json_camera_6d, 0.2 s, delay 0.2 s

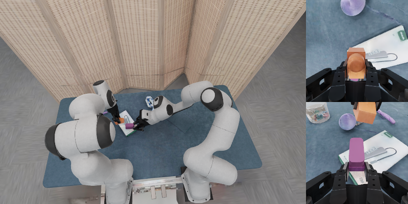R -135 176 1209, -74 39 55, -3 -83 55, 29. L -244 124 1157, 22 72 66, -11 -66 75, 28. Camera 1190, -1 -53 -85
{"right": {"position": [-0.135, 0.176, 1.209], "rotation": [-0.673, -0.389, -0.628, -0.031, -0.834, 0.551], "gripper": 0.029}, "left": {"position": [-0.244, 0.124, 1.157], "rotation": [-0.970, 0.233, 0.065, -0.108, -0.655, 0.748], "gripper": 0.028}}

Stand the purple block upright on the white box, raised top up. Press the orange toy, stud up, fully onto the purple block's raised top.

{"right": {"position": [-0.144, 0.173, 1.218], "rotation": [-0.659, -0.345, -0.669, -0.105, -0.838, 0.535], "gripper": 0.000}, "left": {"position": [-0.226, 0.123, 1.165], "rotation": [-0.970, 0.233, 0.065, -0.108, -0.656, 0.747], "gripper": 0.000}}
